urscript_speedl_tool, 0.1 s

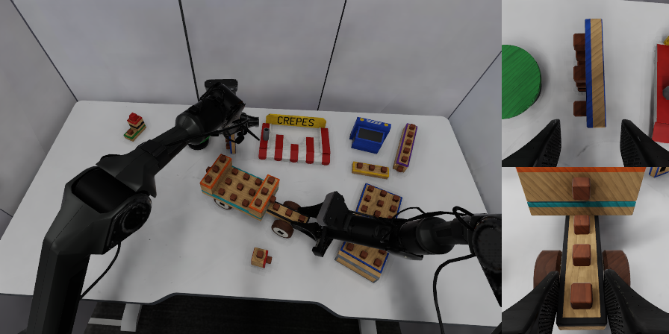R 113 634 288, -77 49 41, 46 -1 89, 31. L -55 578 511, -2 87 50, 100 0 4, 42. Camera 695, 0 83 56, 100 0 0

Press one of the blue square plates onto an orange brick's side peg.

speedl(in_tool([0.000, 0.000, 0.000, 0.00, 0.00, 0.00]), a=5) # right
rq_move(255) # right
speedl(in_tool([-0.003, 0.001, 0.017, 0.00, 0.00, 0.00]), a=5) # left
rq_move(144) # left
